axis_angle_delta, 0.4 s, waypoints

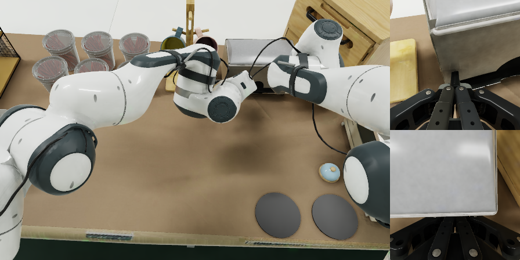R 699 -315 73, 31 -1 -95, 3 -100 2, 0. L 687 -121 75, 78 -16 -60, -21 -98 -1, 0. Camera 2 6 857, 53 -1 -85, 3 -100 4

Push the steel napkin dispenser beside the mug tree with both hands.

right position: 0.7 0.3 -0.4; rotation: 0.73 0.46 0.50 1.4; gripper: 0.0
left position: 1.0 -0.6 -0.8; rotation: -0.06 0.92 -0.38 0.9; gripper: 0.0
